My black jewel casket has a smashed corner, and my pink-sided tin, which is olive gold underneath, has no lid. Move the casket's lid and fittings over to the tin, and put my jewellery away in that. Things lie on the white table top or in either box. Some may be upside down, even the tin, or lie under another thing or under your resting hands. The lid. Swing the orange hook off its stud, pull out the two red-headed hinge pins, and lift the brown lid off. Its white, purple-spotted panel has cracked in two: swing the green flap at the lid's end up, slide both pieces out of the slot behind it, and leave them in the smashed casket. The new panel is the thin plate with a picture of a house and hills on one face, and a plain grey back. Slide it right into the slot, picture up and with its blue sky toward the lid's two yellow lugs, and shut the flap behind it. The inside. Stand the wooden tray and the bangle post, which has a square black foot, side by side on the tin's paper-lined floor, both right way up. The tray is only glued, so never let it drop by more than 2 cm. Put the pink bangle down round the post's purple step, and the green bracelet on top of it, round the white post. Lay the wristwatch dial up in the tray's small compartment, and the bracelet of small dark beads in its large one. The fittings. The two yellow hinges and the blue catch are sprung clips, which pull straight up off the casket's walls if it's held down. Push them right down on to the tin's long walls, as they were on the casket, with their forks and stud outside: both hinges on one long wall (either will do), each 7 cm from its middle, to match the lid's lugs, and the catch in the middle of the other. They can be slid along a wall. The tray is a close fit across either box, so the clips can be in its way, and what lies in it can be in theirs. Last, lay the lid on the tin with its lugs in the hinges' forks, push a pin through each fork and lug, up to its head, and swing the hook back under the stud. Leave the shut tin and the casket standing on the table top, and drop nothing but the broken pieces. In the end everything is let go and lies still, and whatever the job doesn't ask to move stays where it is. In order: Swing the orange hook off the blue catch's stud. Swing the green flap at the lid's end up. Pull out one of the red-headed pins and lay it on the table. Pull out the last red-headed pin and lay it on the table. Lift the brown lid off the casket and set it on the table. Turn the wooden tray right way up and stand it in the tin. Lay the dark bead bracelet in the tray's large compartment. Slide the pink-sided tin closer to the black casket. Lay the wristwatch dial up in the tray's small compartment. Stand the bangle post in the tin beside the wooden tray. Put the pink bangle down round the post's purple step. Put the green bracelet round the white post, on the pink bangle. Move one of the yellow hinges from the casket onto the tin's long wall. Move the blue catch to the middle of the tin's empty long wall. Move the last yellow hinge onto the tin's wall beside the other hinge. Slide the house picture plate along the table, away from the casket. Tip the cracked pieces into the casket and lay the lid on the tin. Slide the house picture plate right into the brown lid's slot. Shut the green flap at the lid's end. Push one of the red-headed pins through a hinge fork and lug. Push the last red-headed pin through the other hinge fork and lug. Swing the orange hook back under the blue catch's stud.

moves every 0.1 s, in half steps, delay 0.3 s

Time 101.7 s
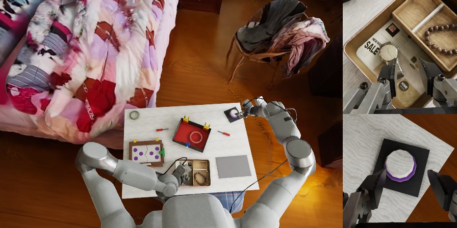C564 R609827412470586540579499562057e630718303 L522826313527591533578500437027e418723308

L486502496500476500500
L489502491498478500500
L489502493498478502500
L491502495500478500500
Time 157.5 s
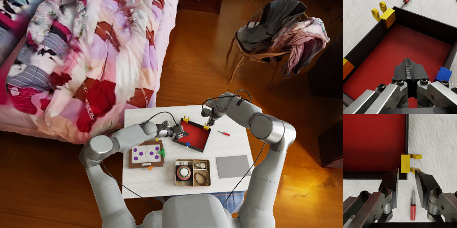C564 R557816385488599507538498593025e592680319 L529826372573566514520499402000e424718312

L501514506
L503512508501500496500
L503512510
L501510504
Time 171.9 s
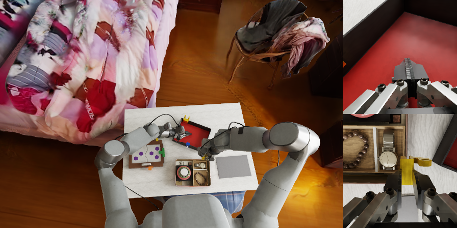C564 R550823333487599501502499600017e604671309 L534841378578561516519501402000e433736313

R501512496 L486526486495500505500
R501514496 L486526486495500505500
R500514498 L486526486497500506500
R500510498 L486526486497500506500
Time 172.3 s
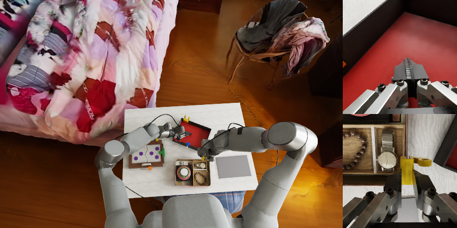C564 R550825333487599501502499600017e604673311 L534841378578561516519501402000e433736313

R500510498 L486528486495502505500
R500512500 L486526486495502505500
R500514500 L486526486497500506500
R500512498 L486526486497500506500
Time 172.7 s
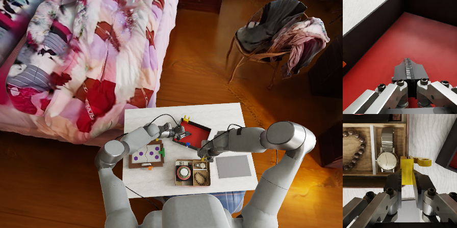C564 R550827332487599501502499600017e603674312 L534841378578561516519501402000e433736313

R500508498e508512501 L486526486497500506500
R500504498e508508499 L486526486495500505500
L486526486495500505500
L486528486497500506500
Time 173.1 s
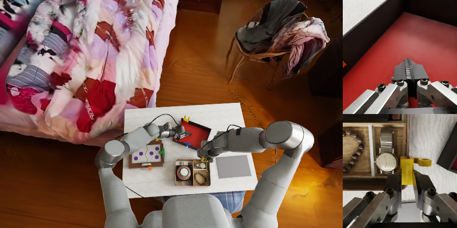C564 R550829332487599501502499600017e603676313 L534841378578561516519501402000e433736313

L486526486497500506500
L486526486495500505500
L486526486495500505500
L486526486495500505500
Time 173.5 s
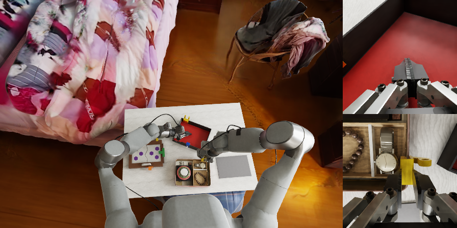C564 R550829332487599501502499600017e604677313 L534841378578561516519501402000e433736313

L486526486497500506500
L486526486497500506500
L486528486495500505500
L486526486495500505500
L486526486497500506500
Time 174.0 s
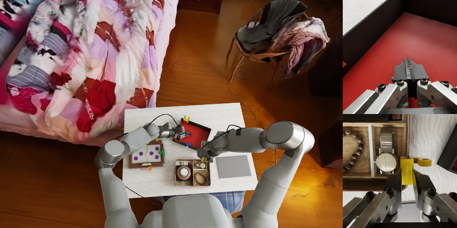C564 R550829332487599501502499600017e604677313 L534841378578561516519501402000e433736313

L486526486497500506500
L486528486495500505500
R502506500500498500508 L486526486495500505500
R502510500 L486526486497500506500
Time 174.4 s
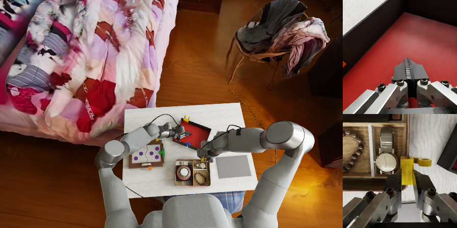C564 R550829332487599501502499600017e604677313 L534841378578561516519501402000e433736313

R502508500 L486526486497500506500
R500508500 L486526486495500507500
R500512500 L486526486495500507500
R500510500 L486526486497502506500
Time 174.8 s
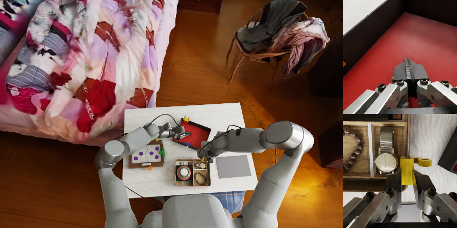C564 R550830332486599501501499600017e604677313 L534841378578561516519501402000e433736313

R500506500 L486526486497502506500
R500506500 L486526486497500506500
R500506500 L486526486495500505500
R500504500 L486526486495500505500
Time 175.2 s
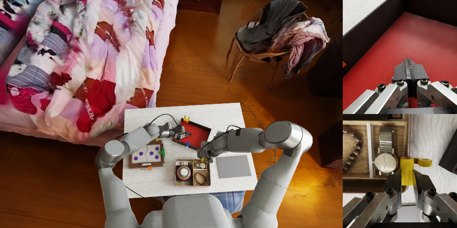C564 R550831332486599501501499600017e604678313 L534841378578561516519501402000e433736313

R500504500 L486526486495500505500
R500504500 L486528486497500506500
R500504500 L486528486497500506500
R500504500 L486526486495500505500
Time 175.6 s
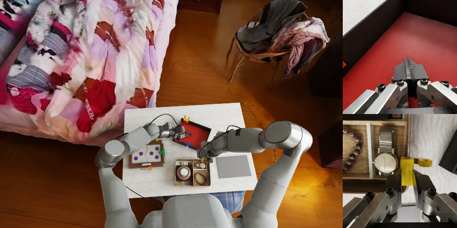C564 R550832332486599501501499600017e604678314 L534841378578561516519501402000e433736313

R500504500 L486526486495500505500
R500504500 L486526486495500505500
R500504500 L486526486497500506500
R500504500 L486526486497500506500
R500504500 L486528486495500505500
R500504500 L486526486495500505500
R500504500 L486526486497500506500
R500504500500500500514 L486526486497500506500
R500504500500500500507 L486526486495500505500
L486526486495500505500
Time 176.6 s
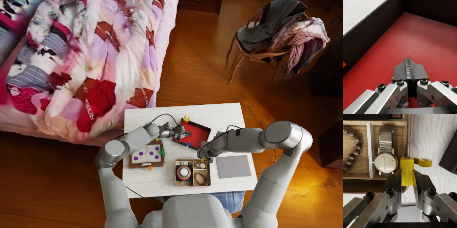C564 R550832332486599501501499600017e604678314 L534841378578561516519501402000e433736313

R501502504 L486526486497500506500
L486526486497500506500
L486526486495500505500
R502478502 L486526486495500505500
